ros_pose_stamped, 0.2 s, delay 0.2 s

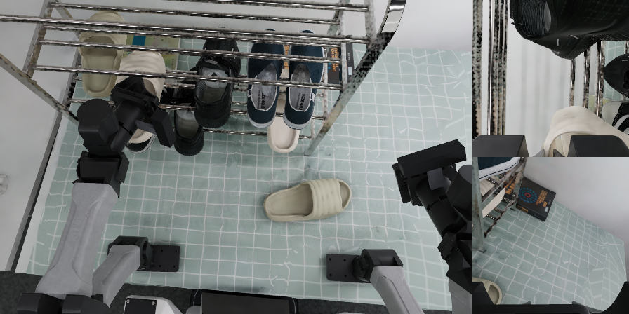R 204 -323 282, 81 -2 -59, 27 -88 40, 49. L 396 292 293, 92 -32 -21, -23 -2 -97, 8. Camera 23 48 915, 30 1 -96, 5 -100 0
right_pose: {position: {x: 0.2040, y: -0.3231, z: 0.2820}, orientation: {x: 0.864, y: 0.216, z: 0.437, w: 0.124}}
right_gripper: {position: 0.0488}
left_pose: {position: {x: 0.3961, y: 0.2918, z: 0.2925}, orientation: {x: -0.482, y: 0.612, z: -0.529, w: 0.337}}
left_gripper: {position: 0.0084}

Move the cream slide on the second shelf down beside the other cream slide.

right_gripper: {position: 0.0491}
left_pose: {position: {x: 0.3827, y: 0.2921, z: 0.3026}, orientation: {x: -0.469, y: 0.610, z: -0.532, w: 0.353}}
left_gripper: {position: 0.0002}
